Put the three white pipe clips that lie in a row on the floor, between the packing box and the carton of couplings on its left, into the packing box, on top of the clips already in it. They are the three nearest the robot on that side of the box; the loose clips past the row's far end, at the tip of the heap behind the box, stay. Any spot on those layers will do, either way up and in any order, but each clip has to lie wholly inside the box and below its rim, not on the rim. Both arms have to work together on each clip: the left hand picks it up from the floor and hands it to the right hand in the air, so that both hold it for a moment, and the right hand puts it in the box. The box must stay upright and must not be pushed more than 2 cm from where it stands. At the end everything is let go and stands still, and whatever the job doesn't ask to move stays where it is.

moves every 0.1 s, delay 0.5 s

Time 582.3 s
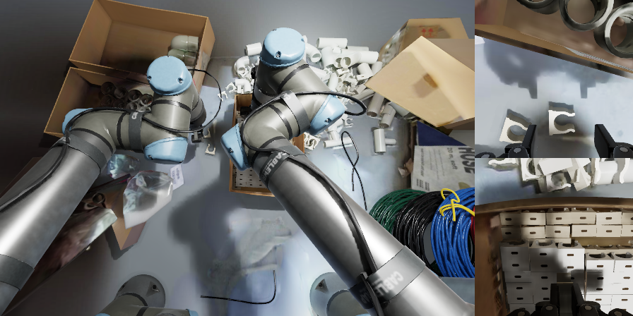C580 R516663303499599489600501495014 L467669302500600501488499599057

R501504499 L500506499
R501503499 L500505499
R500503500 L500505499
R501503500 L500505499
R501504500 L500505499
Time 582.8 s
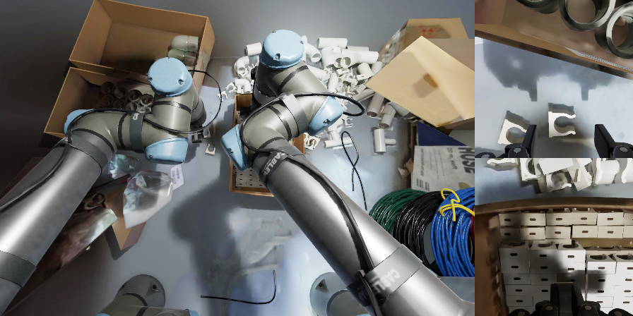C580 R516664303499599489600501495014 L467670302500600501488499599057

R501503500 L499505499
R501502500 L499504498
L500503499
L500502499
hold
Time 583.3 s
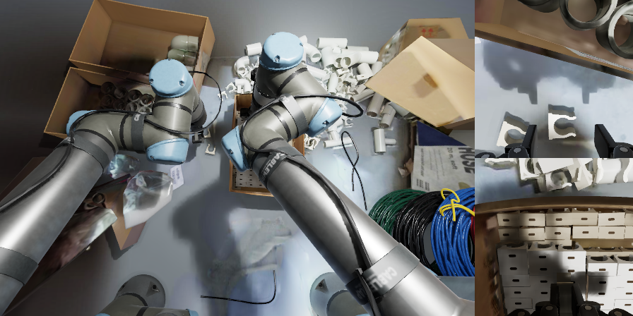C580 R516665303499599489600501495014 L467671302500600501488499599057

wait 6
R500500500500500500526 L500506500
R500500500500500500526 L500512499
R500500500500500500526 L500516499
R500500500500500500516 L500517499
L500516499
